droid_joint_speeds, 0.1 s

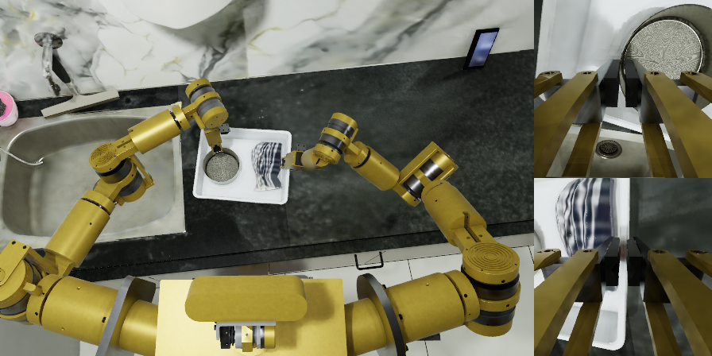R joints -45 80 50 -96 30 107 67, 422 -94 53, 26 19 -95, -7 -97 -21, 7. L joints 14 96 -17 -42 -67 93 12, 485 132 40, -1 0 -100, -95 -30 1, 5. Camera -34 -29 1328, 31 0 -95, -1 -100 -1

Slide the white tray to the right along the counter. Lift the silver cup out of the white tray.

[0.01, 0.01, -0.01, 0.02, -0.01, 0.01, -0.01, 1.00, 0.00, 0.00, 0.00, 0.00, 0.00, 0.00, -0.01, 1.00]
